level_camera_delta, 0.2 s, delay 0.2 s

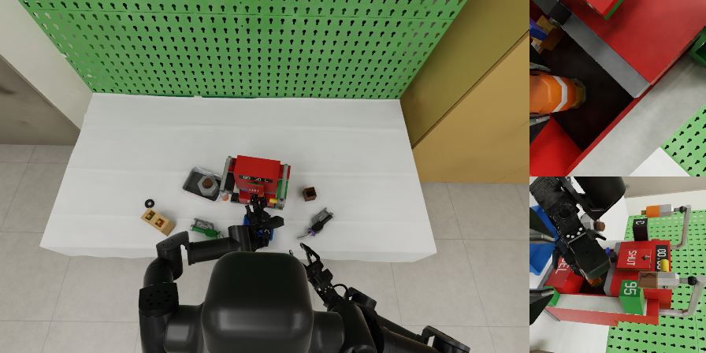R 139 1045 174, -52 17 84, 85 0 53, 41. L -7 1133 422, 3 11 99, 69 72 -10, 38. Camera 1249, 2 91 42, 100 -2 0

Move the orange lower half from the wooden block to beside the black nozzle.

R500500500500500500501 L499499501501500500515
